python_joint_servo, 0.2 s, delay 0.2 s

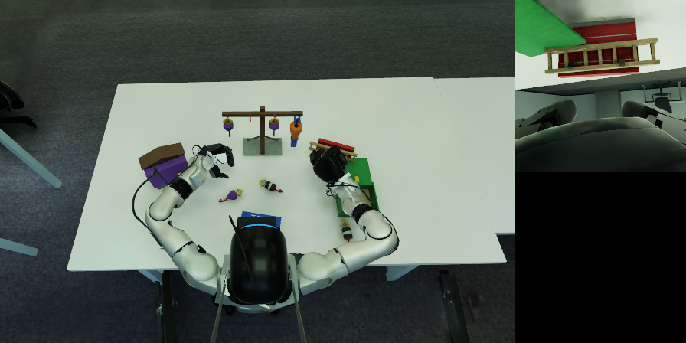R joints -80 -84 109 -4 -54 30 -33, 394 -240 149, 78 -36 -51, 43 90 3, 44, tips -30 60 130, -31 112 124, -56 44 53. L joints -82 58 -81 11 -35 29 -16, 365 99 101, -29 -55 -78, 94 -31 -14, 42, tips 26 58 123, 31 112 125, 53 41 49. Camera -126 -10 995, 48 1 -88, 0 -100 -2
right.servo_j([-1.402, -1.469, 1.907, -0.078, -0.936, 0.532, -0.570])
right.gripper.move(0.044)
right.move_thumb(-0.030, 0.060, 0.130)
right.move_index(-0.031, 0.112, 0.124)
right.move_middle(-0.056, 0.044, 0.053)
left.servo_j([-1.434, 1.005, -1.419, 0.189, -0.619, 0.502, -0.274])
left.gripper.move(0.042)
left.move_thumb(0.026, 0.058, 0.123)
left.move_index(0.031, 0.112, 0.125)
left.move_middle(0.053, 0.041, 0.049)

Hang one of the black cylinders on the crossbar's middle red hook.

right.servo_j([-1.308, -1.519, 1.788, -0.217, -0.635, 0.697, -0.724])
right.gripper.move(0.042)
right.move_index(-0.031, 0.111, 0.124)
left.servo_j([-1.517, 0.709, -1.564, 0.290, -0.388, 0.572, -0.245])
left.gripper.move(0.038)
left.move_index(0.031, 0.113, 0.125)
